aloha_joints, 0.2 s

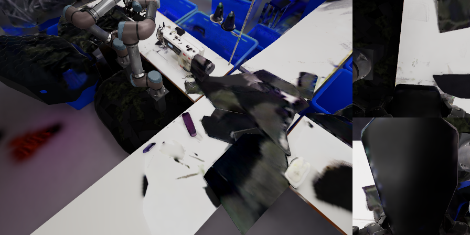R joints 138 -79 85 -111 -71 -47, 268 340 345, -6 41 -91, -99 -14 0, 82. L joints 98 -120 113 -83 -107 91, 265 365 344, 4 -31 -95, 99 14 0, 73. Camera -502 -1123 1360, 30 34 -89, 74 -67 -1
[1.712, -2.102, 1.973, -1.448, -1.875, 1.584, 0.84, 2.403, -1.385, 1.482, -1.945, -1.248, -0.821, 0.93]

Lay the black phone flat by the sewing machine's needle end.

[1.712, -2.103, 1.975, -1.446, -1.875, 1.585, 0.38, 2.402, -1.388, 1.478, -1.941, -1.246, -0.822, 1.00]
